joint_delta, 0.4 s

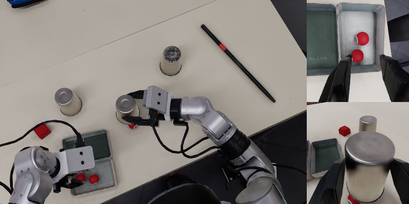R joints -25 -24 12 -12 18 31 40, 324 -19 103, 50 82 -27, 85 -53 -2, 52. L joints -56 68 -51 -12 -13 30 -84, 230 153 78, -21 -30 -93, -97 20 15, 34. Camera 81 29 939, 26 -12 -96, -43 -90 0

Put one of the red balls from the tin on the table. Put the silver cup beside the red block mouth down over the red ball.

R579510524513468406497459 L557444461500538505581499
